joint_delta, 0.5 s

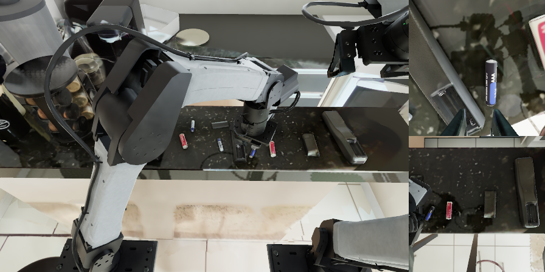R joints -12 77 97 -85 -7 -11, 271 -265 303, 46 3 -89, 2 -100 -2, 98. L joints -50 121 96 -56 -3 -23, 287 -104 53, 14 -8 -99, -46 -89 1, 20. Camera -84 8 550, 62 3 -78, 3 -100 -1

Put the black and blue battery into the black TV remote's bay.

R500500500500500500501 L490509499516487493499
